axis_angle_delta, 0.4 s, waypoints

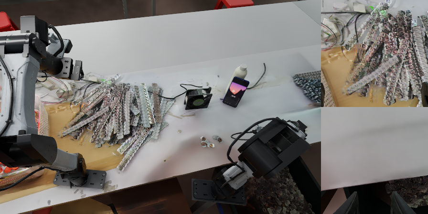R 162 -455 38, 11 2 -99, 16 -99 -1, 35. L 280 321 323, 49 0 -87, 0 -100 0, 98. Camera -192 -39 842, 57 3 -82, 8 -100 3

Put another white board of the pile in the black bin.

right position: 6.3 13.4 1.4; rotation: -0.08 0.16 0.98 32.3; gripper: 3.3
left position: 0.0 0.0 0.0; rotation: -0.83 -0.01 -0.55 0.1
